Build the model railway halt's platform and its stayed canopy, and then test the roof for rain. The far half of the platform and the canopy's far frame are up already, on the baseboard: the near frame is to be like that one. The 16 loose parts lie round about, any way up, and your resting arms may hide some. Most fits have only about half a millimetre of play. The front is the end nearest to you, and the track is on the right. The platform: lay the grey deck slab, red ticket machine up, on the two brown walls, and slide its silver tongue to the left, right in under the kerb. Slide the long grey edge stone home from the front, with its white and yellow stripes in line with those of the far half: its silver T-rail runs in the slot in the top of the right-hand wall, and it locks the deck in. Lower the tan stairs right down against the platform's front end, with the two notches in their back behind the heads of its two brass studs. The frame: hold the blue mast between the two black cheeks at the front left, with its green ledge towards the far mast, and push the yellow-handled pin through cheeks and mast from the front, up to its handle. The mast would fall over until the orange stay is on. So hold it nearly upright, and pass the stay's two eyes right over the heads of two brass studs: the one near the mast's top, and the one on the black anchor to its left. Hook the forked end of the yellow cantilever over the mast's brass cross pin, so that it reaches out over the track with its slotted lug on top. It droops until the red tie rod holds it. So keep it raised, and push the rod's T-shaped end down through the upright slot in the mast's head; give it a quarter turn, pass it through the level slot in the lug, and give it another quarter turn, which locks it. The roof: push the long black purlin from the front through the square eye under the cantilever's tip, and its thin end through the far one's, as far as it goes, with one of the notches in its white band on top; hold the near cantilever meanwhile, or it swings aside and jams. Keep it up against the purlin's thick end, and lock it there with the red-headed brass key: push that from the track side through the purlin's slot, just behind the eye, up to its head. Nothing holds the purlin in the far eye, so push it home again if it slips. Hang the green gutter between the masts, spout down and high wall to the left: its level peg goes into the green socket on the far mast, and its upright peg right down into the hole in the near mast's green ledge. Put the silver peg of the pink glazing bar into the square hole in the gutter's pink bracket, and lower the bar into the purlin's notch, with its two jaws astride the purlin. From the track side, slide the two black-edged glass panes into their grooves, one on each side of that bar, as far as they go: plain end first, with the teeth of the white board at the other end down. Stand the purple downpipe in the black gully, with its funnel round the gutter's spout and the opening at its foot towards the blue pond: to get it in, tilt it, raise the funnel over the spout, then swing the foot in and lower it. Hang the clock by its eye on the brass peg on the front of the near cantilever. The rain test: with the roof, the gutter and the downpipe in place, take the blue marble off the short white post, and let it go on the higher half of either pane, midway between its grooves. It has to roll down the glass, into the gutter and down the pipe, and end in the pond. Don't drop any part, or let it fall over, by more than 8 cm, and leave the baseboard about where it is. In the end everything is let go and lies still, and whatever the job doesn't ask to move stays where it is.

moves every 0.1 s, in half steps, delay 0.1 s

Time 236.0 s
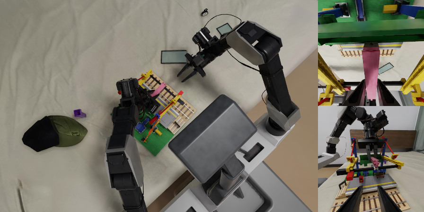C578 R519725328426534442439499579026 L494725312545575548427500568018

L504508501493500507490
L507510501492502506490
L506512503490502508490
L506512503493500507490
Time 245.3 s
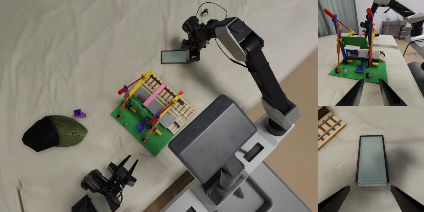C578 R532759369478598499503502600074 L473734247545554571585499447029

R492508506504498501460
R493502507504498501460
R493500507503500503460
R493500507503500503460
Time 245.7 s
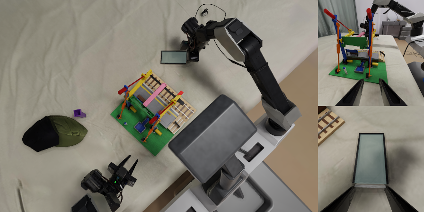C578 R532760369479598499503502600051 L473734247545554571585499447029

R493500507503500503460
R495500506503500503460
R497500503
hold
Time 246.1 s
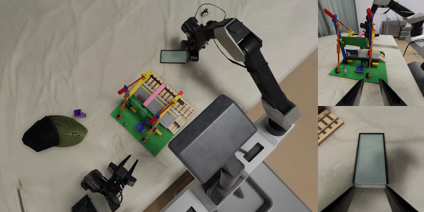C578 R531760370478598500503500600051 L473734247545554571585499447029

hold
hold
R500464497500498500490
R500428494500496500490
R505412480500482500490
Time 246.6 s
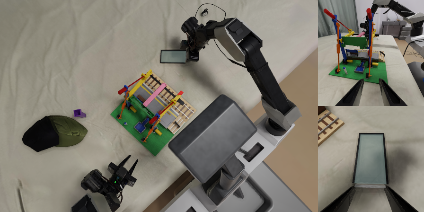C578 R532756369479598499502502600051 L473734247545554571585499447029

R501406472503468503490
R506416460501466499490
R509422454500466497490
R509424457501464499490
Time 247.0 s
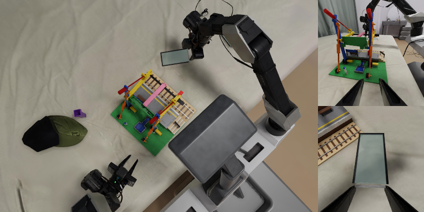C578 R533741363480598496478499598051 L473734247545554571585499447029

R511424458501466499490
R511424458501466499490
R511424458501466499490
R511422458501466499490
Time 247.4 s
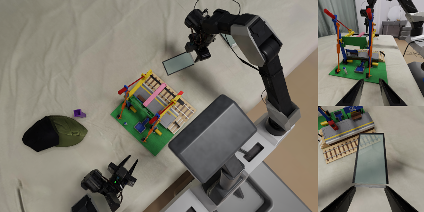C578 R534730356482598492457499590051 L473734247545554571585499447029

R509424457501464499490
R509426457501464499490
R509426457501466499490
R503444457500472500490
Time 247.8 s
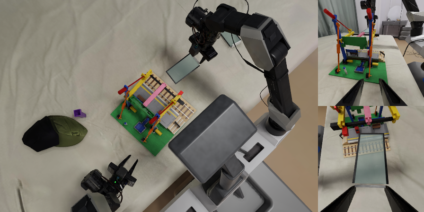C578 R536715347486598489433499574051 L473734247545554571585499447029

R496466459500480500490
R497484468499486499490
R496498475499492499490
R498506482
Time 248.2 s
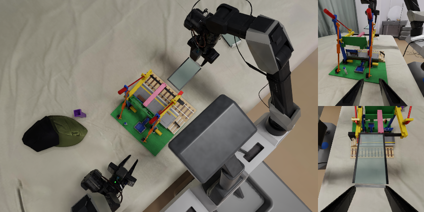C578 R535711342487598488425498567051 L473734247545554571585499447029

R495510485
R492508490
R494506492
R494508492
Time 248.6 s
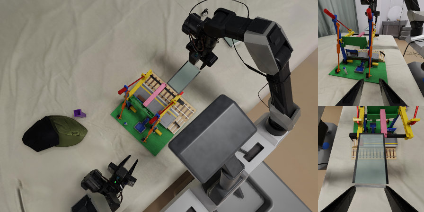C578 R534713339488598487425499566051 L473734247545554571585499447029

R491508492
R494506495
R497502497
hold
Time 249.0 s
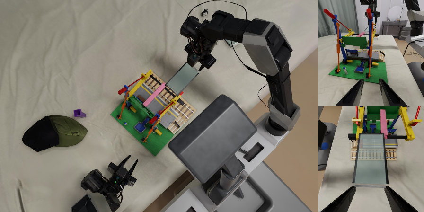C578 R532714338487598487425499566051 L473734247545554571585499447029

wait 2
R504500501500502497490
R507500504498502496490
R506500503
R507500501
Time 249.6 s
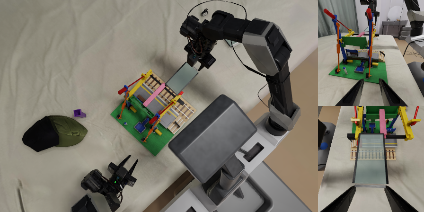C578 R532714339487598488425498567051 L473734247545554571585499447029

R508500500
R507500498
R507500498
R507500498
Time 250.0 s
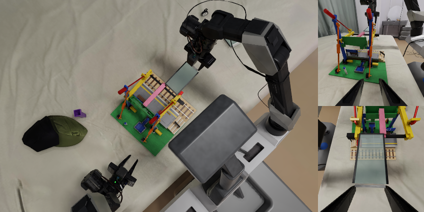C578 R532714339488598488426499567051 L473734247545554571585499447029

R506500500
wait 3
R500500497
hold
R500506497
R500510500
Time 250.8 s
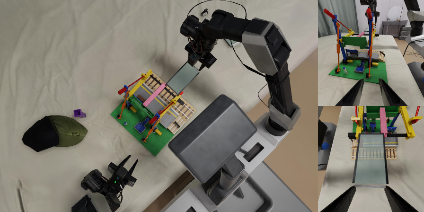C578 R533714339489599487426500567051 L473734247545554571585499447029

R499508501
R495502503
R495500503
R493500505
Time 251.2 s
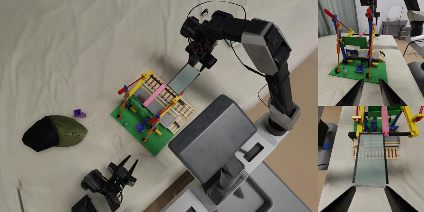C578 R534715338490599486426502567051 L473734247545554571585499447029

R493500505
R495502503
R495502503
R497500503
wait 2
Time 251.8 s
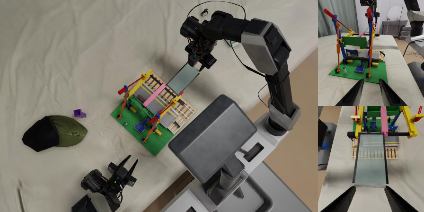C578 R533715339489599487426501567051 L473734247545554571585499447029

R501500499
R501502499
R503504497501502501490
R503504497
R498504493
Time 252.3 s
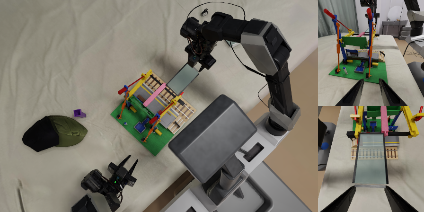C578 R533716338488598487426500567051 L473734247545554571585499447029

R495504490
R492504490
R491504489499500499490
R491502489
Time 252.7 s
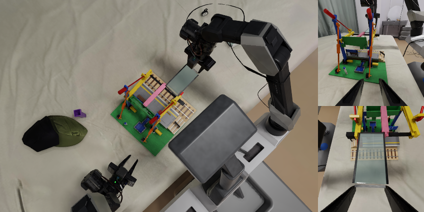C578 R533717337488598487426500568051 L473734247545554571585499447029

R492500490
R497500492
R500500494
hold
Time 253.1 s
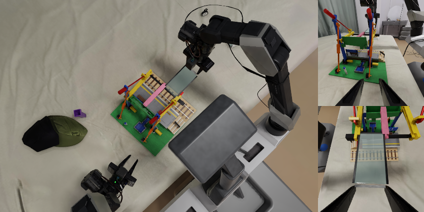C578 R532717336488598487426500568051 L473734247545554571585499447029

hold
R489502488
R480506477499500501490
R473508470
R471508469
R466508466
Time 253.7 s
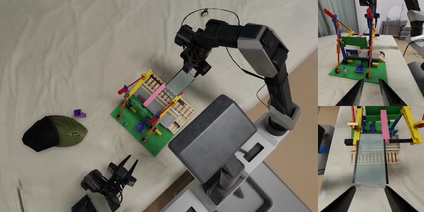C578 R528718332488598487427500568051 L473734247545554571585499447029

R461508462
R460508458
R461508460
R473506473
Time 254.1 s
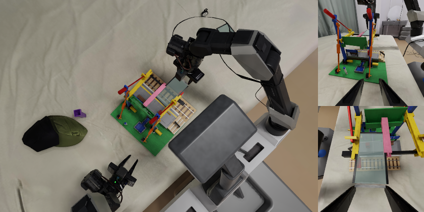C578 R521719325488598487427500568051 L473734247545554571585499447029

R479504478
R481504480
R479504478
R482504481
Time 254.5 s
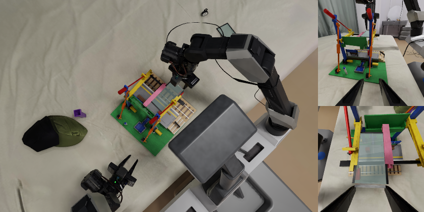C578 R517720321488598487427500568051 L473734247545554571585499447029

R489502488
R491504484
R488506478
R489508479496496499490
